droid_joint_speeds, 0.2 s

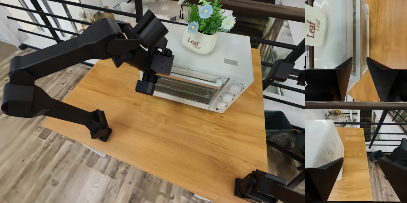R joints 1 71 73 -44 1 0, 356 -307 285, 75 -1 -67, 0 -100 1, 86. L joints -44 67 73 -59 -9 52, 233 123 264, 53 -30 -79, -83 -4 -55, 34. Camera -114 19 636, 49 19 -85, 36 -93 0

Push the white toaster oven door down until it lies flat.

[0.00, 0.00, 0.00, 0.00, 0.00, 0.00, 0.00, 0.05, 0.08, -0.20, 0.28, 0.03, 0.02, 0.71]
